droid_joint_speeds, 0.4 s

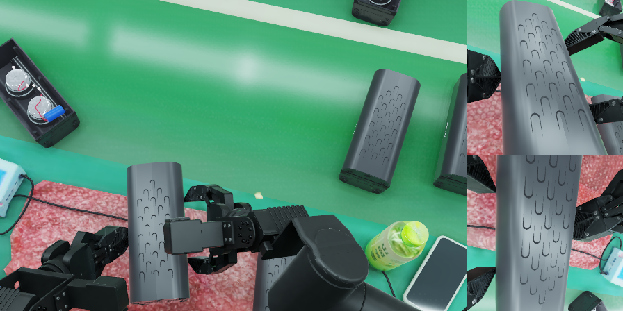R joints -43 -24 68 -112 10 50 55, 383 117 104, 6 55 -84, 94 24 23, 93. L joints 34 59 -5 -145 -20 40 -27, 348 221 114, 61 -31 -73, -79 -22 -57, 0. Camera 215 10 985, 33 6 -94, 18 -98 0

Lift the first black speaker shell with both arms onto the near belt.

[-0.04, -0.03, -0.15, 0.25, -0.06, -0.13, 0.00, 0.16, -0.95, -0.14, -0.58, 0.40, -0.05, -0.08, -0.35, 1.00]
